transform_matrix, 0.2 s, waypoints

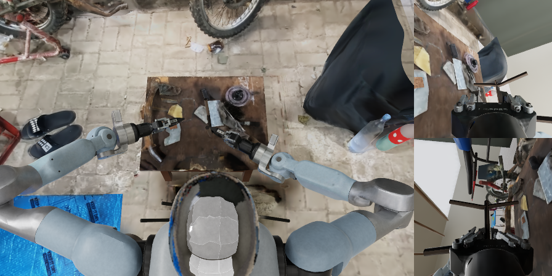R 475 9 155, 49 87 2, 9 -3 -100, 12. L 501 131 173, 43 -84 -33, -19 -44 88, 41. Camera -37 1 1180, 42 2 -91, 1 -100 -2
right matrix: 0.868 0.094 0.487 0.475 -0.486 -0.032 0.873 0.009 0.098 -0.995 0.018 0.155; gripper: 0.012
left matrix: 0.881 -0.189 0.435 0.501 0.319 -0.442 -0.838 0.131 0.350 0.877 -0.329 0.173; gripper: 0.041

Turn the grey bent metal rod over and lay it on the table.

right matrix: 0.838 0.025 0.546 0.480 -0.542 0.165 0.824 0.010 -0.070 -0.986 0.152 0.160; gripper: 0.000
left matrix: 0.849 -0.057 0.525 0.486 0.483 -0.316 -0.816 0.090 0.212 0.947 -0.241 0.177; gripper: 0.042
